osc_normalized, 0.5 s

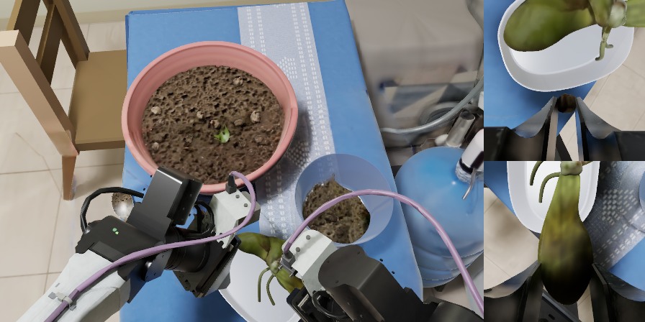R 145 -109 143, 42 40 -82, 69 -73 0, 41. L 205 33 114, 4 -60 -80, -80 -50 33, 17. Camera 53 -2 824, 44 -2 -90, -8 -100 -2

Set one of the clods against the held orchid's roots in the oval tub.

[-0.002, 0.000, -0.004, -0.005, -0.002, -0.009, 0.24, -0.140, -0.021, -0.086, 0.012, 0.048, -0.023, 0.78]
